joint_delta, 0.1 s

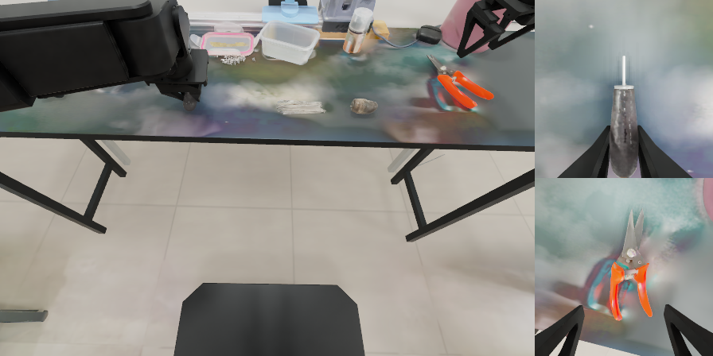R joints -78 47 72 -60 -79 10 89, 675 -389 90, 8 3 -100, 36 -93 0, 77. L joints 75 -36 -88 102 84 68 -66, 599 180 20, 26 2 -97, 3 -100 -2, 25. Torso joints 120. Base. Camera 219 24 363, 49 -1 -87, 1 -100 2

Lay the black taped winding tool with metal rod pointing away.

R500500500500500500500501 L497501500499500499501475 B500500500
